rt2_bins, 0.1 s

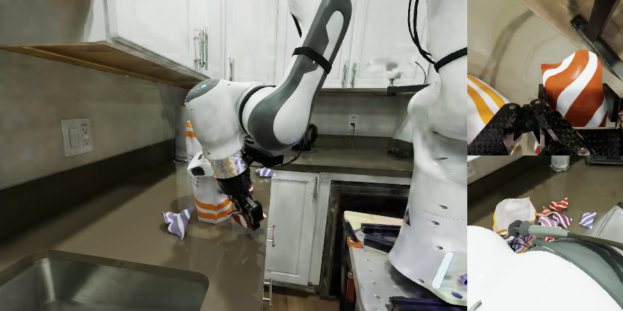R 386 31 33, -15 -41 -90, -78 61 -15, 57. Camera 236 538 309, 35 -91 -21, -93 -36 2

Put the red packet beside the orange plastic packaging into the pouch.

0 130 129 131 128 128 128 205
